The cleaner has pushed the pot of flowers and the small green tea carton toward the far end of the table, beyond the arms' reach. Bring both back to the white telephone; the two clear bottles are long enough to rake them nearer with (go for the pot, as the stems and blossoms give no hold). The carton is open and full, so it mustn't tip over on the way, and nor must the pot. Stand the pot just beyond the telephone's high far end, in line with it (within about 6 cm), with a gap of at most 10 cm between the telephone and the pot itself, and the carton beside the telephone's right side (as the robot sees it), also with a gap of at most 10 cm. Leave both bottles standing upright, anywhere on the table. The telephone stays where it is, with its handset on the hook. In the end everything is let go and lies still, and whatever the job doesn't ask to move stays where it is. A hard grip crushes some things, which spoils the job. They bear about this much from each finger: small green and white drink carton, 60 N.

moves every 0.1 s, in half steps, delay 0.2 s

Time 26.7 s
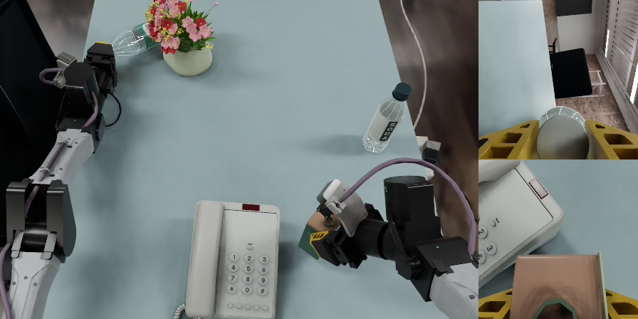C559 R547686322443571542559500580043 L435701440510507599507400506031

R491530491500492504500 L577480466498546504490
R493532491496494504500 L580480461500546504490
R493526489494496503500 L582480453500544504490
R493516491494496503500 L585480449500542504490
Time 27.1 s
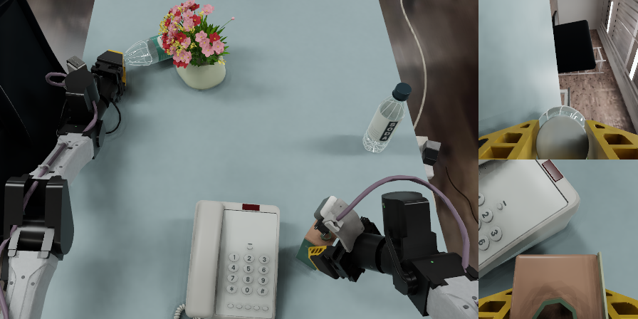C559 R547691321442570542557498582043 L441702437524507597507400506031

R493508493496496506500 L585476441500542504490
R493506493496496506500 L590476435500540504490
R493508491494496503500 L588476429500540504490
R493508491494496503500 L583476427500536504490
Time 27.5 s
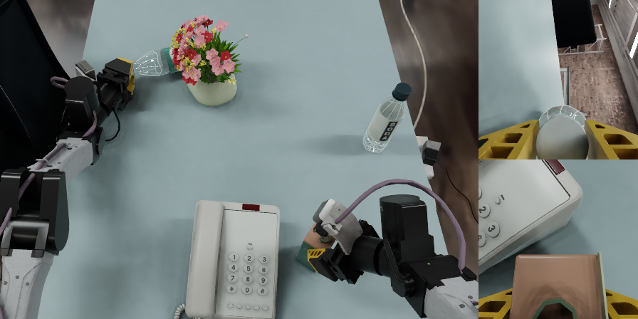C559 R547693321442570542557498582043 L448703431538507592507400505031

R495506494496498504532 L577476420502534504490
R495506494496498504532 L571476418502532504490
R511482487496498502517 L566474413502530504490
R528458478 L562474411502526502490
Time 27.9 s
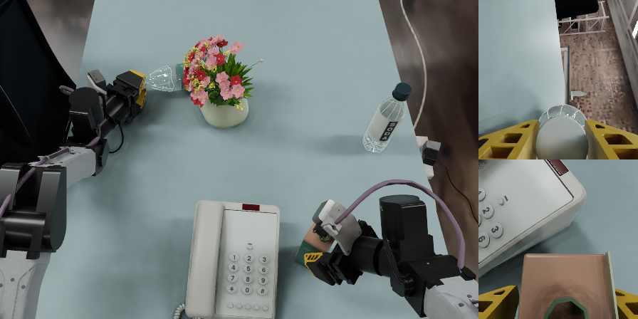C559 R546693320440569540555500583073 L458703419550508586508400504031

R544410478 L558474407502524502490
R547360490518498502500 L556474406502522502490
R542356498524496500500 L552474404502520502490
R534376497524494500500 L549474402502520502490
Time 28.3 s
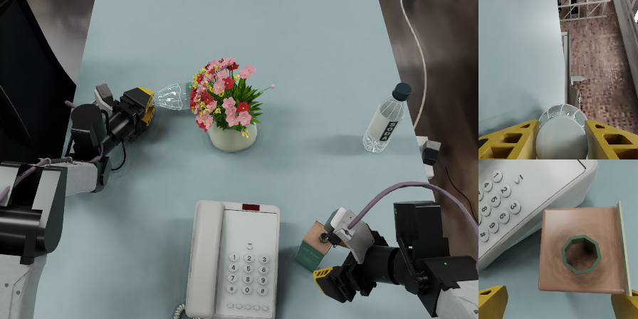C559 R553686313441573533557509581073 L464703406556508582509400504031

R520422502518494500500 L542474405502516502490
R509452507516494497500 L540474411502514502490
R501470506512496497500 L534474427502512502490
R502476504508498499500 L529474438502512500490
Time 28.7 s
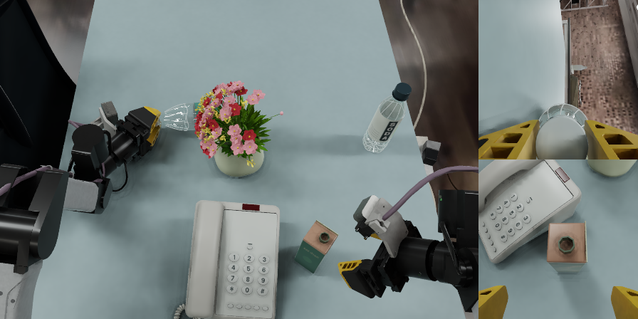C559 R557674312439570537556505583073 L468703393560508579509400504031

R502476504508500499500 L519472467504508500490
R504476504508500499500 L513472491504508500490
R504480504506500499500 L510472497504506500490
R502488502 L510470497504506500490
